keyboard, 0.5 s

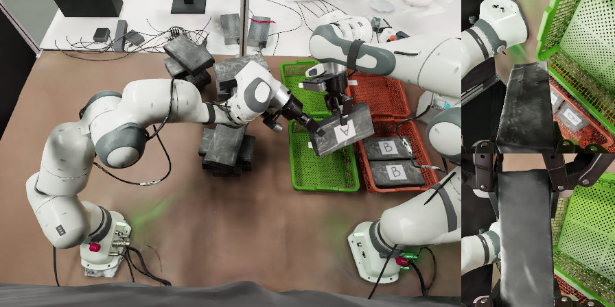R 381 788 516, 24 72 -66, -18 70 69, 49. L 301 802 481, 77 54 -35, -16 69 70, 49. Camera 1095, -1 90 44, 100 1 0

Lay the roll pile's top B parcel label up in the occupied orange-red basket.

R> r1 x40 L> a34 r22 w16 q1 z31
